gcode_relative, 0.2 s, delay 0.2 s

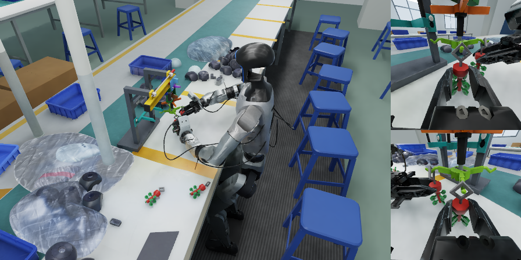R 354 -113 79, 72 64 -26, 66 -75 -1, 25. L 352 -35 77, 66 -75 0, -75 -66 1, 25. Camera -34 966 893, 22 -75 -63, -96 -28 0

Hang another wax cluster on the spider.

T1 G91 G1 X0.1 Y-0.2 Z0.3 A0.0 B0.0 C0.0 S43.5
T2 G91 G1 X0.6 Y0.3 Z1.5 A-0.1 B-0.3 C0.1 S44.4
